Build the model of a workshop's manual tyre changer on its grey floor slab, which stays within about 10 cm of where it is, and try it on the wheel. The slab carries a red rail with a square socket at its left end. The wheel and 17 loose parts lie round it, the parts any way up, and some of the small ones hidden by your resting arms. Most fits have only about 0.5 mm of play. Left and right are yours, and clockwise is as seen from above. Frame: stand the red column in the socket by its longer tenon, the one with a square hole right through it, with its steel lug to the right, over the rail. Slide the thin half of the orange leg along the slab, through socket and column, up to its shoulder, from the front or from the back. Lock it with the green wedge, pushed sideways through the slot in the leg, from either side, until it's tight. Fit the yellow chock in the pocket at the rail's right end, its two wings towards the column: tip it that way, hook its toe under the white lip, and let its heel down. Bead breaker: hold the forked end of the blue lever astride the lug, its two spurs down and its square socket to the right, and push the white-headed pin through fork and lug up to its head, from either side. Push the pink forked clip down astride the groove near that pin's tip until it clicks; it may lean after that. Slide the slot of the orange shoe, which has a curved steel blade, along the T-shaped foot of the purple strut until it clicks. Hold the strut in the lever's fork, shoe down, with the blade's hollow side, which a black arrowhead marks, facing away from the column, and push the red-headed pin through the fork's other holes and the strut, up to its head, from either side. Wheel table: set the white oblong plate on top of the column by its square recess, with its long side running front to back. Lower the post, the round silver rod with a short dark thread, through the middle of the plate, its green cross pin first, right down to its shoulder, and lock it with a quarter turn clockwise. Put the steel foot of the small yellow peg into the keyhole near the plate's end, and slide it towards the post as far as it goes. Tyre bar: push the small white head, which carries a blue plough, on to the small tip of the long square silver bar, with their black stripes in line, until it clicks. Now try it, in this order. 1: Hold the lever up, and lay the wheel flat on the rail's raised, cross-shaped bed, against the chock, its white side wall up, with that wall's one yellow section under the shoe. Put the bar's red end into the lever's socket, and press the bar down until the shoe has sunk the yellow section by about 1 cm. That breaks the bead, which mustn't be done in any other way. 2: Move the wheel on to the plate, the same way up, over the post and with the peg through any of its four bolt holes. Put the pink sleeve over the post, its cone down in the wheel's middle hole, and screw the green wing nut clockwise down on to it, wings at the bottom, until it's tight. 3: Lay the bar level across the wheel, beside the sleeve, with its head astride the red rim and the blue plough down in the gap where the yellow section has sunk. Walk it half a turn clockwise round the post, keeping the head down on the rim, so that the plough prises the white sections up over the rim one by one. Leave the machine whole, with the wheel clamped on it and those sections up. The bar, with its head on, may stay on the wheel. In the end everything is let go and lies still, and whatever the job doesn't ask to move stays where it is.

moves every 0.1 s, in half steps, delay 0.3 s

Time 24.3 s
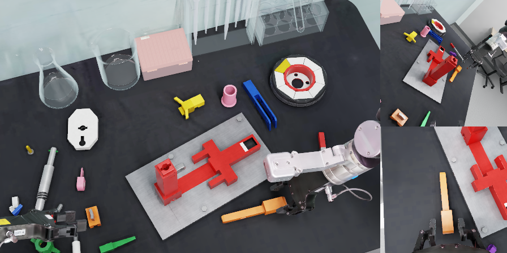C564 R546756336450586489477499597038e635673292 L453731317581552526558437448038e401662228

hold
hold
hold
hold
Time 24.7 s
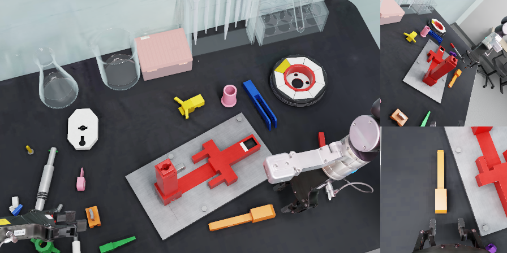C564 R547759336452587487474500597038e633675294 L453731317581552526558437448038e401662228

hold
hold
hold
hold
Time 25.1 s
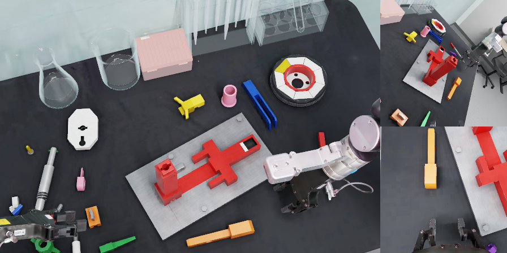C564 R547759336452587487474500597038e633675294 L453731317581552526558437448038e401662228

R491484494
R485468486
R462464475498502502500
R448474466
